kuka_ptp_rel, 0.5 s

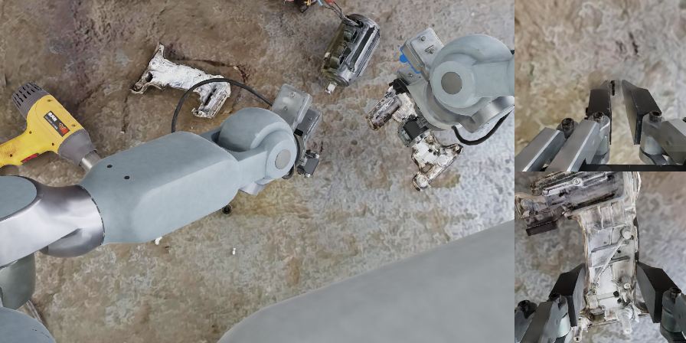R joints -6 31 -81 98 111 -30 36, 290 -294 72, 0 0 -100, 21 -98 0, 43. L joints 16 -79 76 -70 -90 34 -24, 325 -117 12, 6 -29 -96, -73 -66 16, 12. Camera 106 40 1189, 19 -7 -98, -33 -94 0

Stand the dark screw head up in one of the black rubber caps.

R: GRIP(0.0)
L: PTP_REL {A1 -0.32, A2 -0.24, A3 0.82, A4 0.45, A5 -0.25, A6 -0.66, A7 0.46}
L: GRIP(0.0)
